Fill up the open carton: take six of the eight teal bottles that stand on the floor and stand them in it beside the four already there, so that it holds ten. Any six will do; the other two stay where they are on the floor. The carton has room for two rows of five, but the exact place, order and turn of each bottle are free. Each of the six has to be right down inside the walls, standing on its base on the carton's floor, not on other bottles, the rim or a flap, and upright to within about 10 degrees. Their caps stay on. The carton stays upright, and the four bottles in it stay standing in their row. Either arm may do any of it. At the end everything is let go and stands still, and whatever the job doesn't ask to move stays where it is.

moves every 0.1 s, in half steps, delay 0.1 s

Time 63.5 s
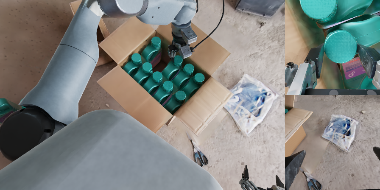C573 R597699252527557578595497469102e516652128 L538742367510599486409503459048e476609347

hold
hold
hold
L500502500500498500514
L500502500500498500508
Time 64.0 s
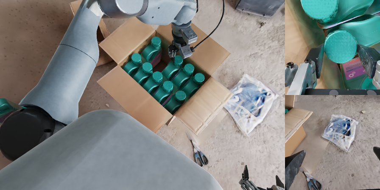C573 R597699252527557578595497469102e516652128 L538742367510599486409504459048e476610348

L497502499500498500505
hold
hold
hold
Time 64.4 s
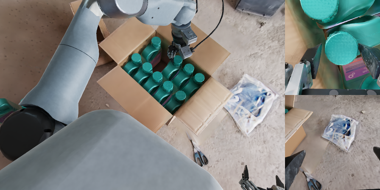C573 R597699252527557578595497469102e516652128 L538743367510599486409504458055e476609348

L501484502
L501470502
L496438501
L490418497
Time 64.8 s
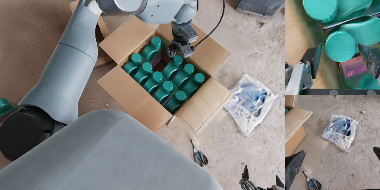C573 R597699252527557578595497469102e516652128 L538739367510599486409503458055e474606348

L465418491499494498500e434430511
L439432479499490498500e412432510
L404454462498482501500
L387464451498478501500
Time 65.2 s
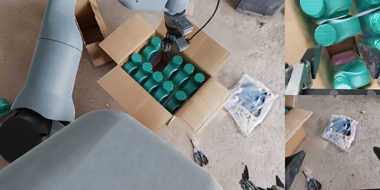C573 R597699252527557578595497469102e516652128 L531726366511599487412504454055e464595349

L366484446498472501500
L362492445498468501500
L362498441498466501500e343486477
L365498444497464499500e335500465
